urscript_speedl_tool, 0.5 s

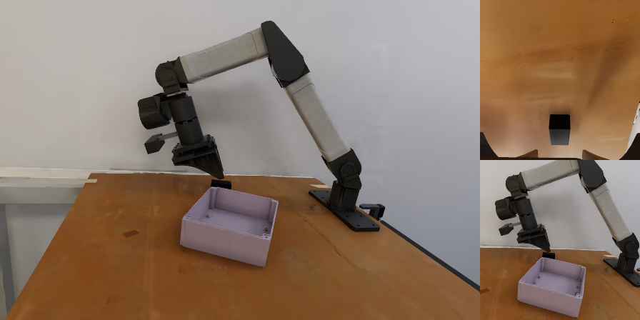R -18 222 652, 37 93 3, -10 1 100, 52. Camera 271, 4 28 96, 99 -14 0

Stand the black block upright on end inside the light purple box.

speedl(in_tool([0.013, -0.001, 0.033, 0.00, -0.02, 0.00]), a=5)
rq_move(76)
